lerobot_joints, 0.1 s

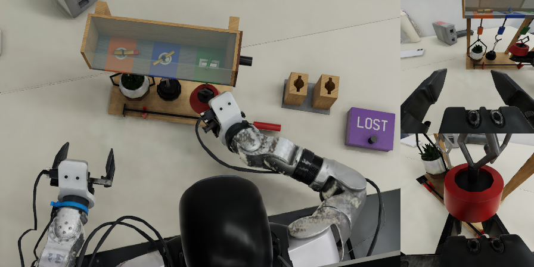R joints -43 -41 46 -16 67 26 -35, 336 -26 56, 77 39 -51, 45 -89 0, 26. L joints 46 71 34 -42 -69 5 7, 252 217 149, 91 -23 -35, -27 -96 -6, 79. Camera -5 42 1085, 27 -4 -96, -16 -99 0
{"right_j1.pos": -43.3, "right_j2.pos": -40.9, "right_j3.pos": 46.0, "right_j4.pos": -15.8, "right_j5.pos": 67.4, "right_j6.pos": 25.9, "right_j7.pos": -34.5, "right_grip.pos": 32, "left_j1.pos": 46.0, "left_j2.pos": 71.1, "left_j3.pos": 34.1, "left_j4.pos": -42.5, "left_j5.pos": -69.5, "left_j6.pos": 5.1, "left_j7.pos": 6.9, "left_grip.pos": 99}

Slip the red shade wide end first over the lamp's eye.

{"right_j1.pos": -43.1, "right_j2.pos": -41.0, "right_j3.pos": 46.3, "right_j4.pos": -16.1, "right_j5.pos": 67.0, "right_j6.pos": 25.8, "right_j7.pos": -34.4, "right_grip.pos": 0, "left_j1.pos": 48.6, "left_j2.pos": 70.7, "left_j3.pos": 39.3, "left_j4.pos": -41.3, "left_j5.pos": -73.8, "left_j6.pos": 8.0, "left_j7.pos": 4.8, "left_grip.pos": 100}
